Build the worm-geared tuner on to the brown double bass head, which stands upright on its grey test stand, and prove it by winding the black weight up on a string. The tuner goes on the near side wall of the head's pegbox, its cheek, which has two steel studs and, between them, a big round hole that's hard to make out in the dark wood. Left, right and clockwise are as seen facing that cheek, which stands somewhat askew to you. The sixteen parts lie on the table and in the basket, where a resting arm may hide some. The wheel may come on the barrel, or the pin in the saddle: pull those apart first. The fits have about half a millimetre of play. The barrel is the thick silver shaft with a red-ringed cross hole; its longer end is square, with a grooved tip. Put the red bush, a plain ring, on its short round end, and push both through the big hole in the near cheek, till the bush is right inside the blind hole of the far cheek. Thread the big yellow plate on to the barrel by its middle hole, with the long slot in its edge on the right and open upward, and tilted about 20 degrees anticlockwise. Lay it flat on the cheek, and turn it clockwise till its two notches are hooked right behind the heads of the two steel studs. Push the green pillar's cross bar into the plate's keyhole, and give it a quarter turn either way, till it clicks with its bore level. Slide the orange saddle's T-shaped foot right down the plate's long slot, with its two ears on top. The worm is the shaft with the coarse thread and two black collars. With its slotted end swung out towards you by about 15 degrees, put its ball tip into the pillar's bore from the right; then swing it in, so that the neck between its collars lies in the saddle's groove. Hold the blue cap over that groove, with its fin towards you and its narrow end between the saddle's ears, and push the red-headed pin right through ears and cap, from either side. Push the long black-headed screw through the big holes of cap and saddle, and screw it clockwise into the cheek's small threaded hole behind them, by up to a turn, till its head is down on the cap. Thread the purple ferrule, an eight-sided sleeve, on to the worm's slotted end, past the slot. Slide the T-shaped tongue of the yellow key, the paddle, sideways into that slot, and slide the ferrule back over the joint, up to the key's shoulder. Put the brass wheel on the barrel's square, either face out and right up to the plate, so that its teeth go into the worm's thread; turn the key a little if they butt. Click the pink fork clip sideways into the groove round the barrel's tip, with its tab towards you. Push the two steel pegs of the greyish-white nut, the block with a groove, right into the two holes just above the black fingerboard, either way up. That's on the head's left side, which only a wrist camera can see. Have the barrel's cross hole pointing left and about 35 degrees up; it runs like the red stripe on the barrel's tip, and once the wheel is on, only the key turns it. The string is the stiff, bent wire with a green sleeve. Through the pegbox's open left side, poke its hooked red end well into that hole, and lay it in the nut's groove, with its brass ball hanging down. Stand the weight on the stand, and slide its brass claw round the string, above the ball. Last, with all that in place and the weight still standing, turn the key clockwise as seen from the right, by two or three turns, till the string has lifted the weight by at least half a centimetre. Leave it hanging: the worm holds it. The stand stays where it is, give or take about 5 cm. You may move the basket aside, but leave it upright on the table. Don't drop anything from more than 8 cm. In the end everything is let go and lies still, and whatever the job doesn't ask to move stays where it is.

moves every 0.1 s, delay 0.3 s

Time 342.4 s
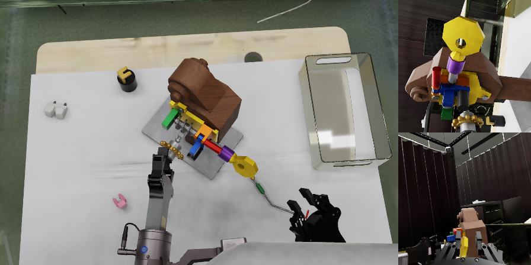C571 R539673283446451568572513568023e586653181 L483691307511510599517598489024e407650224

L500500502
L500500503
L501500503
L501500502
L501500502
L501500502
L502500502
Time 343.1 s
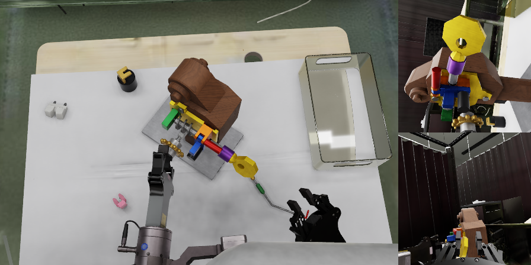C571 R539673283446451568572513568023e586653181 L483691308511510599517598489024e407650225

L502500503
L501500503
L501500502
L501500502
L502500502
